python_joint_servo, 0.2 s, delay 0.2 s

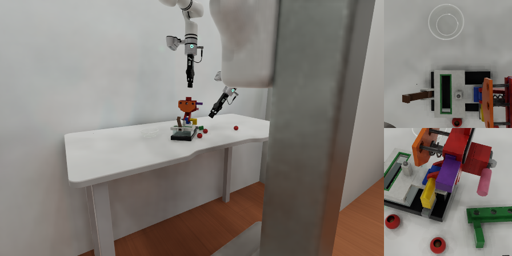R joints 22 89 -119 -80 76 49 -46, 360 -142 81, 27 50 -83, 88 -48 -1, 21. L joints -105 -96 -31 -44 -106 88 81, 341 16 241, -6 7 -100, 67 -74 -10, 10. Camera -428 576 273, 78 -58 -24, -60 -80 0
right.servo_j([0.390, 1.549, -2.078, -1.392, 1.324, 0.854, -0.798])
right.gripper.move(0.021)
left.servo_j([-1.830, -1.668, -0.537, -0.764, -1.843, 1.535, 1.415])
left.gripper.move(0.010)

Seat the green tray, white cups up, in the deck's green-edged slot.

right.servo_j([0.392, 1.559, -2.081, -1.371, 1.333, 0.848, -0.833])
right.gripper.move(0.022)
left.gripper.move(0.009)
